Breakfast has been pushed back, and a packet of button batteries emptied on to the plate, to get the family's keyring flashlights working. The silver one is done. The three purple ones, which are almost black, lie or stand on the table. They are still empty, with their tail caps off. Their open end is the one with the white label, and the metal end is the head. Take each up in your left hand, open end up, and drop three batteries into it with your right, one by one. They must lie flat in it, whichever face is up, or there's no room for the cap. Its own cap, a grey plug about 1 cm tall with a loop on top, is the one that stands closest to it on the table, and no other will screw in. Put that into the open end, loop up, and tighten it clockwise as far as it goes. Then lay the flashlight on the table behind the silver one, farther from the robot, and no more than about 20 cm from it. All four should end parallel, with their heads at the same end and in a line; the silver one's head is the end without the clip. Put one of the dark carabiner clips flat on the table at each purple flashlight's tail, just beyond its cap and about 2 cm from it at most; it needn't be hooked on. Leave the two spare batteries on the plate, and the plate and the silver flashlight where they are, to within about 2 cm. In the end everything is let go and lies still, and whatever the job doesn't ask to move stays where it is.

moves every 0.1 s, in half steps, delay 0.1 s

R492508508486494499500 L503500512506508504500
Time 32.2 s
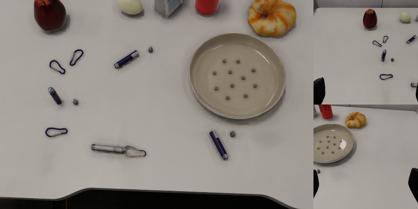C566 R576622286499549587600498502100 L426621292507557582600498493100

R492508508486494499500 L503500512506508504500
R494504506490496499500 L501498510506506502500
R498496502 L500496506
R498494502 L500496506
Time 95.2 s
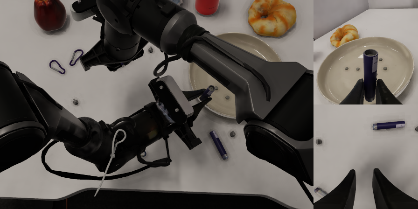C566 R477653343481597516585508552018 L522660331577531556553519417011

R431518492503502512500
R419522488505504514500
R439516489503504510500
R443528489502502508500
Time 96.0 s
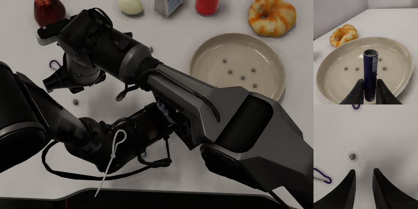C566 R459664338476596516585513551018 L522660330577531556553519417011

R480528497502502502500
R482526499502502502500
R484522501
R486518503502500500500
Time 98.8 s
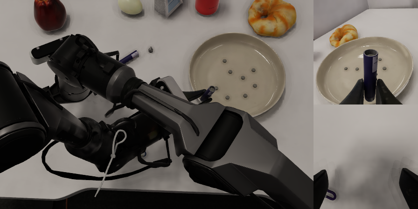C566 R455674336476596516586513550079 L522660330577531556553519417011

hold
hold
hold
hold
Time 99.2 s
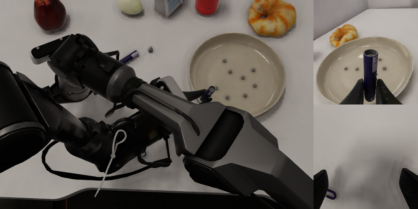C566 R455674336476596516586513550079 L522660330577531556553519417011

hold
hold
R515492485496500494494
R531484472493500490494
R527484475493500490500
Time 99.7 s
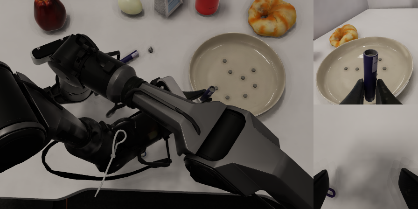C566 R457673334479597514586512550074 L522660330577531556553519417011

R525484473494500492490
R524486471494500492490
R528490468493500490494
R523490473494500492500
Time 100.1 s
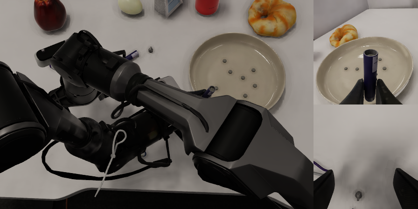C566 R461669330482598512586510549065 L522660330577531556553519417011

R517490477496500494500
R511494483
R511498483
R513498483496500496500
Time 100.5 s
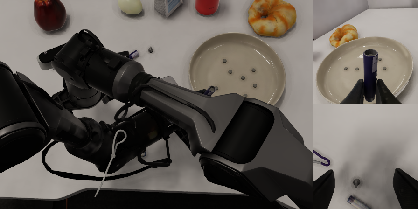C566 R463668328484598511587509549064 L522660330577531556553519417011

R513496483496500496500
R511494485
R507496488498500496500
R503498490
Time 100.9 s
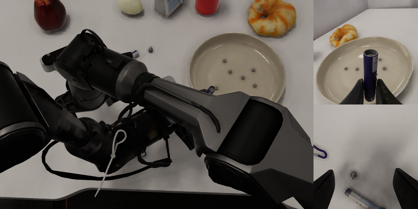C566 R466667326486599509587508549064 L522660330577531556553519417011

R502502492
R502502494
R502502494
R502502494
R502502496
hold
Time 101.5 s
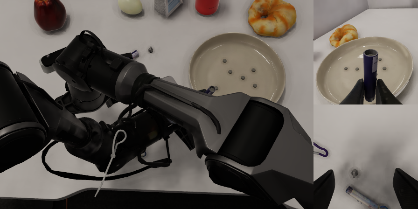C566 R465667326486599509587508549064 L522660330577531556553519417011

hold
hold
hold
hold
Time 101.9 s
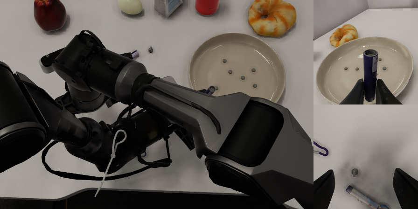C566 R465666326486599509587508549064 L522660330577531556553519417011

hold
hold
hold
hold
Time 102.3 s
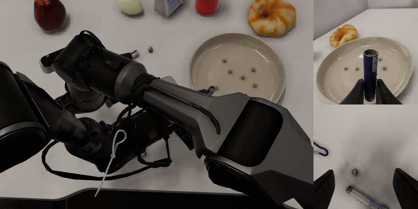C566 R465667326486599509587508549064 L522660330577531556553519417011

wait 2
R497506484496502498500 L497500478500504500490
R494512472494506496500 L494498456500508500490
R496512472496506496500 L492498458500506500490
R494516472496504498478 L490492460502506498490
R497518476496504498478 L492486464502506496490
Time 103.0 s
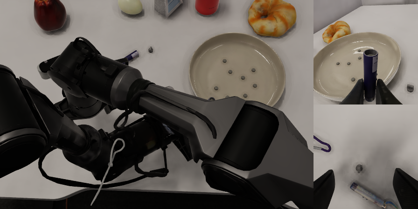C566 R464668322488599508588507547054 L522662324578533553549519415011

R501522480496504496489 L492484466504506496490
R501520482496504496500 L492486468504506496490
R501520484 L493484474504506496490
R503516488 L495484482
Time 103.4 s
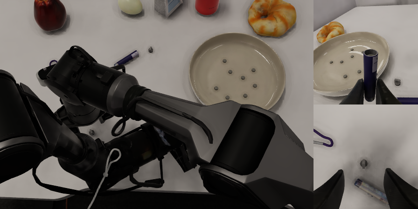C566 R464670320489599506589507545043 L521662320580533550546519413011

R504516492498502498475 L495486484
R502518496498502500475 L497486482502504496490
R502520498498500500486 L495486480
R500520498 L493486482502504496490
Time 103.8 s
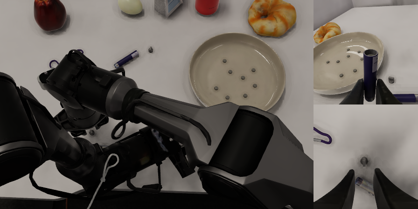C566 R465671318491599505589506545019 L520662317581533548545519413011

R500518498 L495486486
R500512498 L496486492
R500510500 L498486494
R500508500 L498486496
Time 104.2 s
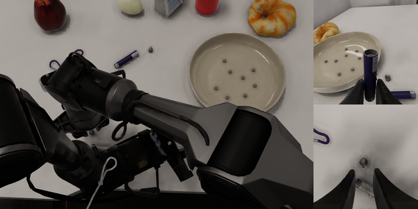C566 R465673318491599505589506545019 L520662316581533548544519412011

R498508500 L498486496
R500508500 L498486496
R500506500 L498488498
L498494498
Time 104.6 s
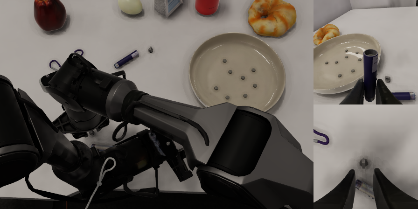C566 R465674318491599505589506545019 L520660315582531548544519412011

hold
hold
hold
hold
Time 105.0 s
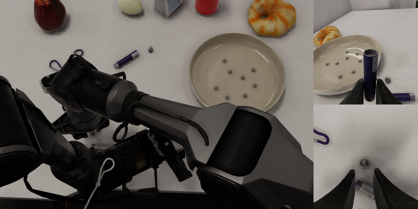C566 R464674318491599505589506545019 L520660315582531548544519412011

R498508500500496498500
R498516502500494496500
R496520502500492494500
R496518504500492494500
R500510504500494496500
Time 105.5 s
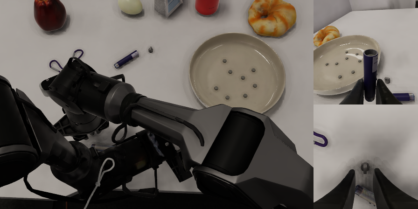C566 R464677318491600504588505547019 L520660315582531548544519412011

R502508502
R502508502
R502512502
R502510502
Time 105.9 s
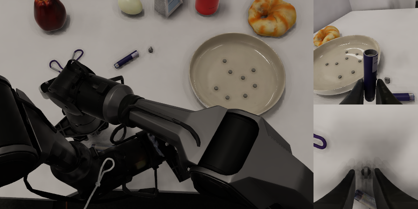C566 R464679318492600504587505549019 L520660315582531548544519412011

R502506500
R502502502
hold
hold
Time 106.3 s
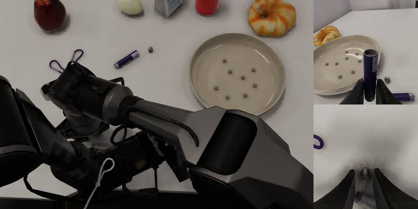C566 R464680318493600504587504549019 L520660315582531548544519412011

R502500502500500498495
R500498502500500498495
R500498500500500498492
R500496502500500500493
R502496502500500500494
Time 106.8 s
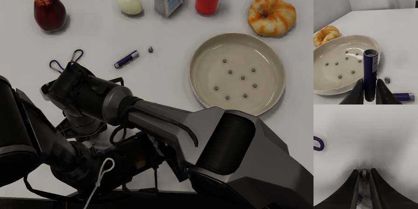C566 R464680318493600504587505549010 L520660315582531548544519412011

R502496502500500500495
R500498500500500500495
R500498498500500500495
R500498500500500500505
hold
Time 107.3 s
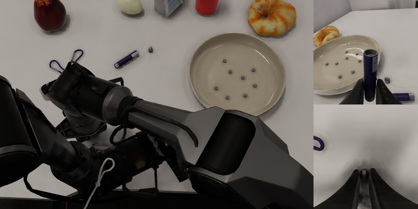C566 R464680318493600504587505549010 L520660315582531548544519412011

hold
hold
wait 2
R500498500500500500514
R500498500500500500508
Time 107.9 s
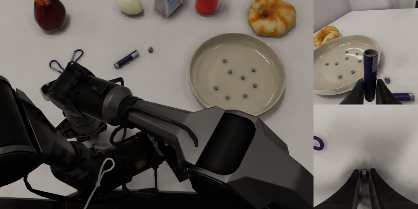C566 R464680318493600504587504549014 L520660315582531548544519412011

hold
hold
hold
hold
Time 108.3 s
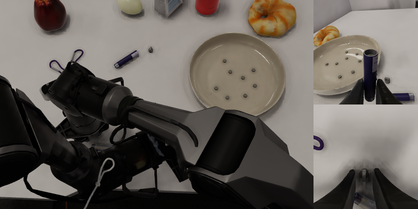C566 R464680318493600503587504549018 L520660315582531548544519412011

hold
R500496500
R500492500
R500494500
R500496500
R500498500500500500495
R500500500500500500495
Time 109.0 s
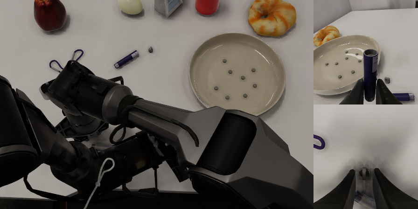C566 R464679318493600504587504549016 L520660315582531548544519412011

R500500500500500500492
R500500500500500500493
R500500500500500500495
R500500500500500500495
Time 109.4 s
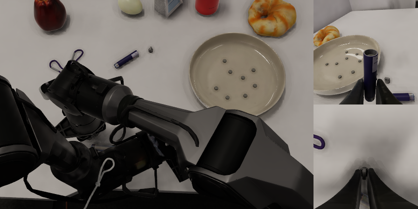C566 R464679318493600504587504549004 L520660315582531548544519412011

hold
hold
hold
hold
R500500500500500500505
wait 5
R498478506502500504500
R499458514504500506500
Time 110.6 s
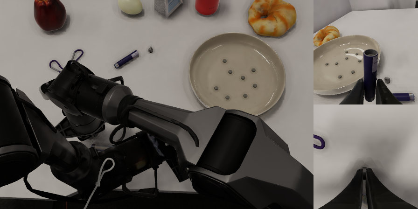C566 R464679318493600504587505549003 L520660315582531548544519412011

R511438525506500508500
R524432537506500508500
R534434540504500506500
R546448544
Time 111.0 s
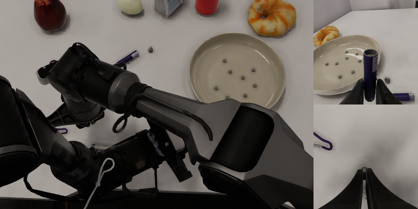C566 R465667324487599508587508549003 L520660315582531548544519412011

R558460543502498500500
R564468543
R545482526
R544480528498500500500
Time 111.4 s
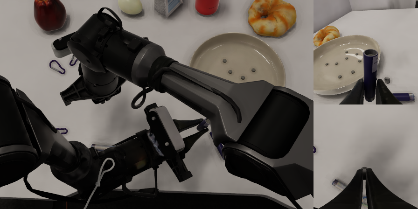C566 R474659332486599510587507550003 L520660315582531548544519412011

R550478531500500502500
R558470537
R543480526
R546480528502498502500 L503500516500496500490
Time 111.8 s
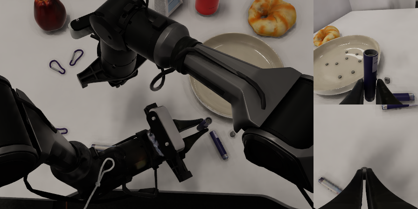C566 R481654337485598511586507550003 L520660315582531548544519412011

R552478529502498502500 L506498530500494500490
R560472535504496502500 L508498542500492500490
R542480528 L508502534500494502490
R549480519504484500500 L508506544500492502490
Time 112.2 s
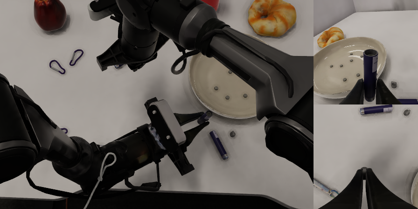C566 R491648344485598514586507551003 L520659320581530551547519414011

R559480513506472498500 L511508557498490502490
R546484505504472498500 L511510549498490504490
R542486502506470498500 L508512542498492504490
R540492494506464496500 L506514536498494504490
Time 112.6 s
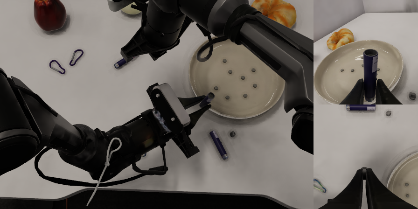C566 R499644345485598514578503563003 L522658327579529555551519416011

R541496484506456496500 L505514526498496504490
R539496482506454496500 L503514518
R535498480508454496500 L502514508
R531500478508454496500 L502514504
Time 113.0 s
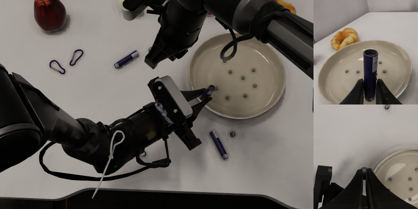C566 R507642342485598512560499580003 L522658330577529556553519417011

R529502476506454496500 L502512502
R529504474506454494500 L504512502
R531504474506454496500 L504510502
R531504472506452496500 L502506502
